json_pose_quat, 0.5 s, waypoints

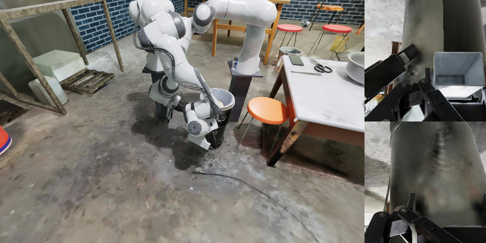R 318 65 211, -68 26 -68, -44 -89 10, 88. L 256 -20 270, -6 82 -57, -100 -9 -1, 50. Camera 1082 -33 984, -72 -7 -69, -9 100 0
{"right": {"position": [0.318, 0.065, 0.211], "rotation": [0.045, -0.888, 0.229, 0.397], "gripper": 0.088}, "left": {"position": [0.256, -0.020, 0.270], "rotation": [0.318, -0.655, 0.596, 0.338], "gripper": 0.050}}

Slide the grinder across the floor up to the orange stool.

{"right": {"position": [0.289, 0.112, 0.204], "rotation": [0.071, -0.885, 0.211, 0.408]}, "left": {"position": [0.246, 0.030, 0.280], "rotation": [0.352, -0.631, 0.576, 0.383]}}
